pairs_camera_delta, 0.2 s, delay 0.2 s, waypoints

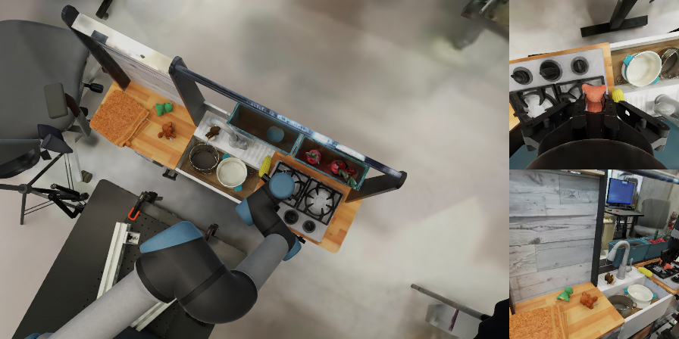R 79 67 1366, -1 7 100, -79 -61 3, 31. Camera 1615, 0 -12 -99

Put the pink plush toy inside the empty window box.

position x=-4 y=+2 z=-14 rotation rx=+1.6 ry=+0.5 rz=+5.0 grip=-31
